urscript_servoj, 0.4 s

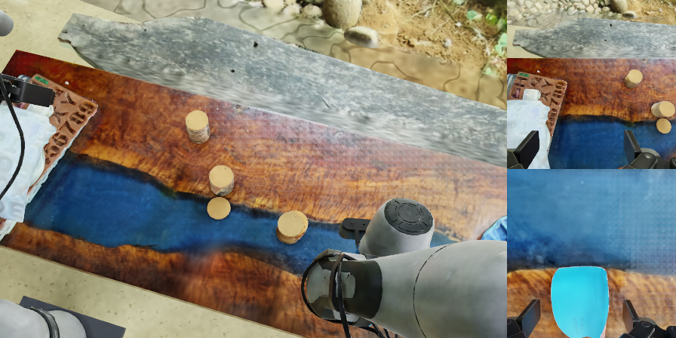R joints 3 -3 5 -171 0 159 -3, 265 -266 18, -16 -3 -99, 20 -98 0, 89. L joints 3 -63 8 -160 3 124 7, 348 351 385, 46 -3 -89, -1 -100 3, 90. Camera 59 -101 978, 40 12 -91, 28 -96 0
servoj([0.0540, -0.0498, 0.0904, -2.9856, -0.0023, 2.7674, -0.0607]) # right
rq_move(2) # right
servoj([0.0500, -1.1003, 0.1360, -2.7985, 0.0459, 2.1613, 0.1166]) # left
rq_move(0) # left

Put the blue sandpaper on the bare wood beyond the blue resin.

servoj([0.0553, -0.0571, 0.0939, -2.9913, -0.0012, 2.7736, -0.0569]) # right
rq_move(114) # right
